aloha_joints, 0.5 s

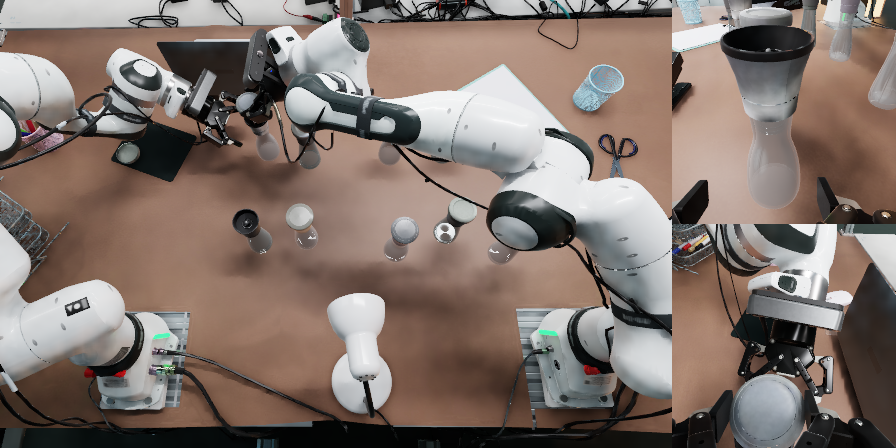R joints 45 58 13 -55 26 149 -56, 534 245 236, 10 73 -68, 99 -10 4, 64. L joints 27 44 -35 -108 -39 123 131, 550 281 83, -24 -81 -53, -96 28 1, 89. Camera -44 18 1044, 32 2 -95, -1 -100 -2
[0.465, 0.764, -0.605, -1.878, -0.682, 2.145, 2.287, 1.00, 0.785, 1.004, 0.224, -0.956, 0.453, 2.608, -0.974, 0.72]

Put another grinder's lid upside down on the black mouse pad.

[0.560, 0.786, -0.593, -1.739, -0.699, 1.765, 2.152, 1.00, 0.639, 1.019, 0.492, -1.017, 0.570, 2.709, -1.445, 0.26]
